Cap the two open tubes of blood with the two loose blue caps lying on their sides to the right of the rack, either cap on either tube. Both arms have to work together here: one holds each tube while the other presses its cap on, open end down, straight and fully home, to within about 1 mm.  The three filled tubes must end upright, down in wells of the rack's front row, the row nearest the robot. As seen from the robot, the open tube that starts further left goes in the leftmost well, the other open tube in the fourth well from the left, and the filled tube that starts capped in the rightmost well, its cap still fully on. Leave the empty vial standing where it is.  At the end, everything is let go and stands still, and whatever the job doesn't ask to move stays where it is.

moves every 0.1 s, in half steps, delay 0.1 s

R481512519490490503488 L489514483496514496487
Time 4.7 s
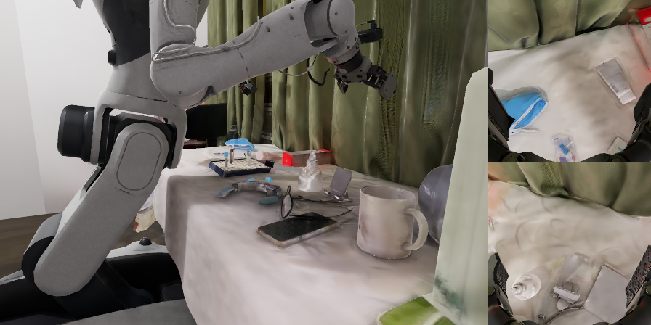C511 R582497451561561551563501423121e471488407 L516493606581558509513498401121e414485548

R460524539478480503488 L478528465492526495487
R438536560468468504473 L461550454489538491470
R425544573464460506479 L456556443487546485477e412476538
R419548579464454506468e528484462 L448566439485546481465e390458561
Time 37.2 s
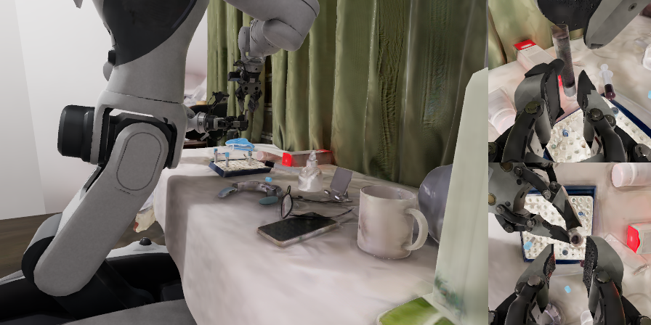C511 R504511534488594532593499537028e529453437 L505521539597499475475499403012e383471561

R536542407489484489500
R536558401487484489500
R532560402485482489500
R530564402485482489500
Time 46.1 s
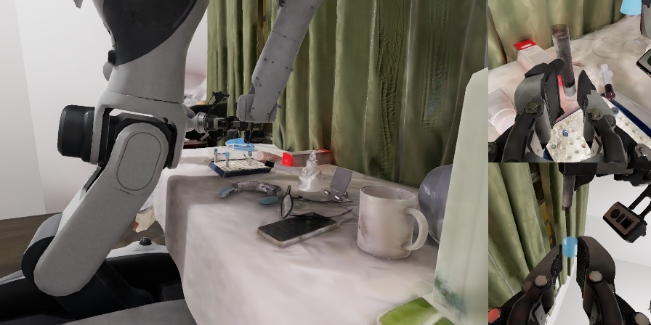C511 R504505530490500599401500490013e534432448 L505521539597499475475499403012e383471561

R490490565
R491500547e478498556
R493504522e483498545
R486502507
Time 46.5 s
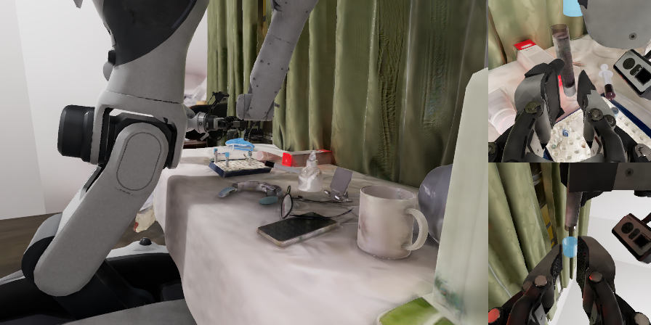C511 R504504539491499600400499491013e532432453 L505521539597499475475499403012e383471561

hold
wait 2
R500502502
R498506502
R498512502
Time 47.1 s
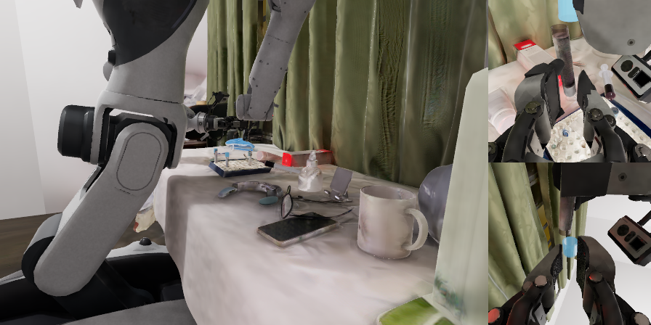C511 R503504540489499599401500489013e531432456 L505521539597499475475499403012e383471561

R498518500e489512517
R498522500e487514519
R496524500
R498522498
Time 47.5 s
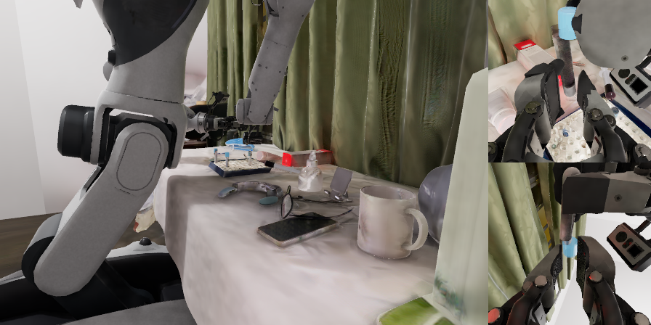C511 R503507540490499599401500490013e530434458 L505521539597499476476499403012e383471561

R498522496
R498524494
R499526492 L500496498
R500522494 L502494498
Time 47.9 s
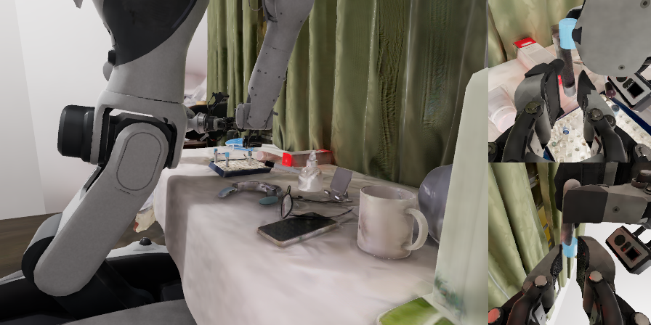C511 R502510540489497599401500489013e529437458 L505522539597500476476499403012e383471561

R500518494 L502494500
R502516494 L502492500
R502516494 L502492500
R502516494 L502494500
R502516494 L502494500
R502516494 L502494500
R502516494 L502496500
R502506496496500500514 L502496500
R502494500496500500513 L502496500
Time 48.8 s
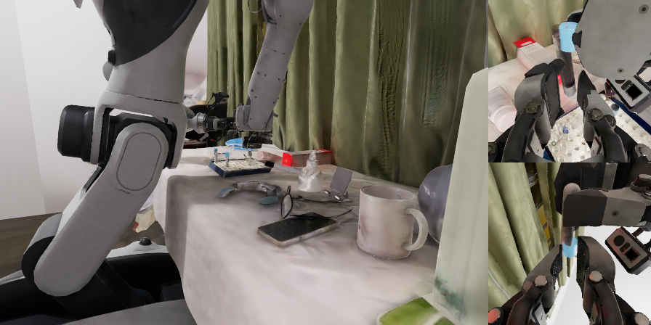C511 R502510540489496599401500489014e529437458 L505521539597500475475499403012e382471561

R503486486478502531510
R500480472464502562500 L498512500
R505476478459508577500 L496516502
R507478491457514579500 L494516502
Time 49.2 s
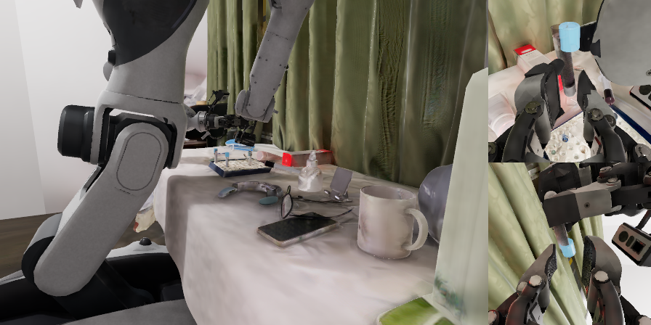C511 R503509537489512599405469494025e532428455 L506519538597498475475499403012e383471561

R502478500459520579500 L496510502
R502478502459524579500 L496506500
R498480504459528577500 L498504500
R500480506459532575500
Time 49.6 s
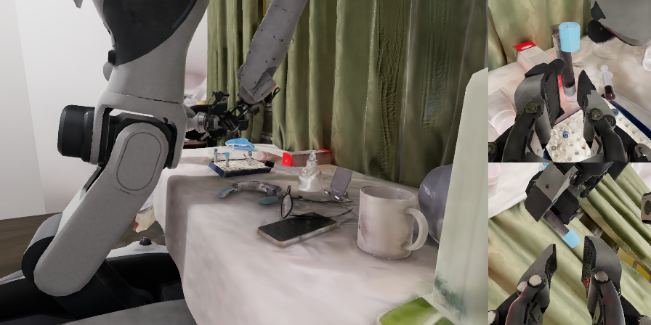C511 R504508536490539591440424526025e536416448 L505521539597499476475499403012e383471561

R499478508461538573500e511476449
R501478508460544569500e511492449
R499480508460550567500
R497480510460552563500
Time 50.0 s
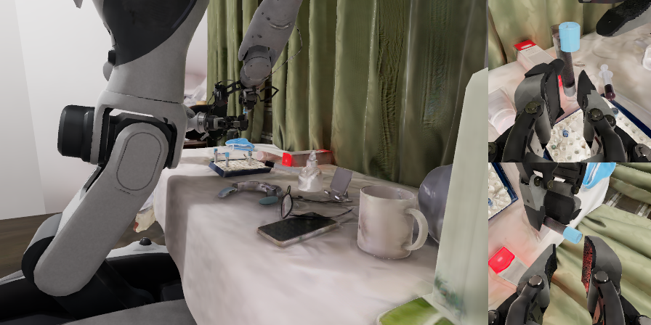C511 R504507536490562578496422562025e537410440 L505521539597499475475499403012e383471561

R495482512460554559500
R499484514459558555500
R501490514459564551500e502536506
R497494516457566547500e499544518
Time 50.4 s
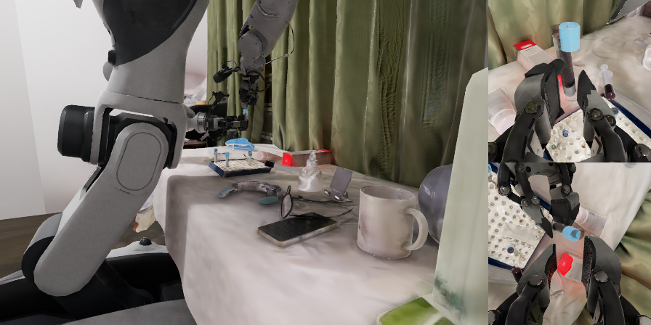C511 R504506536489580559554455571025e537412439 L505521539597499475475499403012e383471561

R491506519459566543500
R491518523460566537500
R491526521471548524500
R491526521483530513500
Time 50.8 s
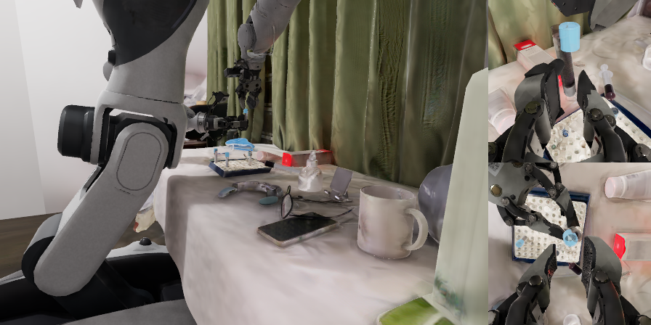C511 R503508538488592538590494544025e536419446 L505521539597499475475499403012e383471561

R495516512492514507474
R494504506500504502474e498516502
R498498502502500500486e500512496
R498498502500500500486
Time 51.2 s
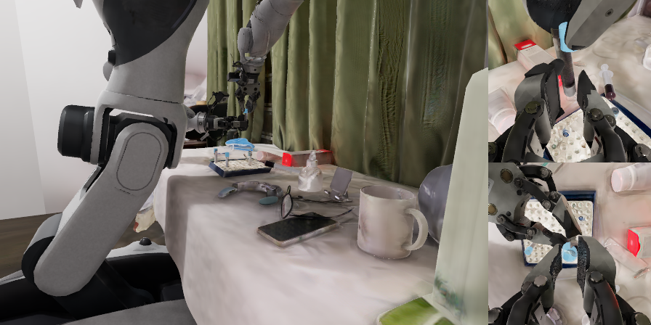C511 R503511540488593534594500535014e535423450 L505521539597499476476499403012e383471561

R498498502500500500486
L498500500500500500527
L498500500500500500527
R497500488 L467500514500502502521
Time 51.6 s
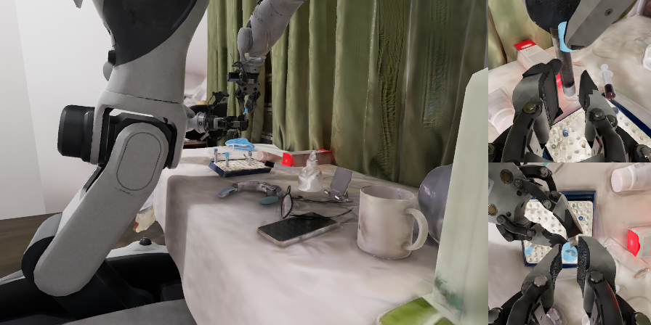C511 R503511540488593534594500535014e535424449 L505521539597499476476499403032e382470563

R498502474 L436500526500504502505
R485518459500498500490 L442504566502522506500
R475534450500496500490 L466504596503540510500
R449558451498494500490 L488498627506546502500
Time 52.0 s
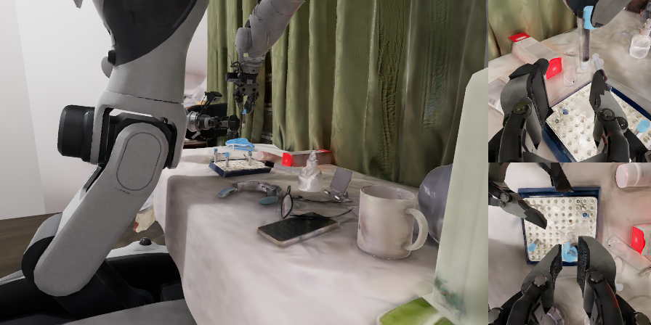C511 R500513535487593535593499536014e536425446 L495521546593502463464496407037e381465570

R433572458498492500490 L492498627504548496500
R419582463498488502490e487564511 L497504604502538496500
R418584465498488502490e481570513 L501504580502526496500
R426584471496492502490 L502502538500512496500
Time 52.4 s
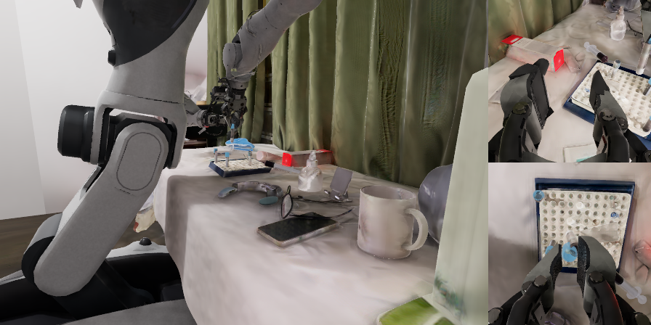C511 R487528527486593534591499542014e534434447 L492521568576500435435498424037e395462585

R436582476498492502490 L505502516
R467562488
R487546491
R500522498
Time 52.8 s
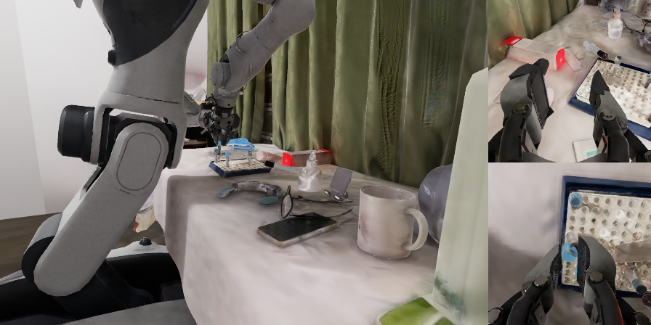C511 R479540525483593533589500545014e531442449 L493521570575499434434498425037e399463587

R500510496
hold
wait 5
R500506500496500496490
R500512502491500493490
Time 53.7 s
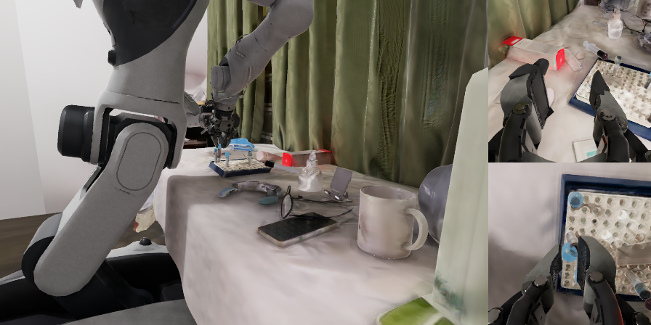C511 R479542524484593532589500545014e530444450 L493521570575499434434498425037e399463587

R498510502494500494490
R496508502
R500508500
R500510500
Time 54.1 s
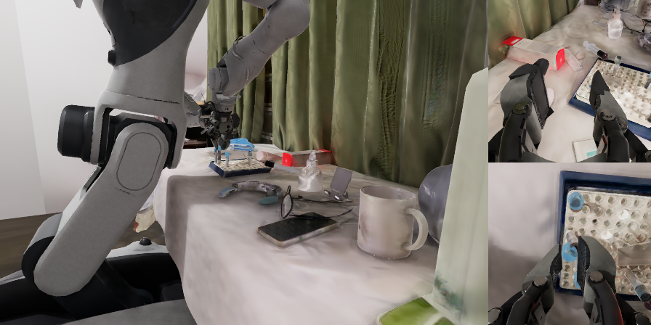C511 R478544525487595529589499545014e529444453 L493521570575499434434498425037e399463587

R500510500
R500512498
R500514496
R498514498
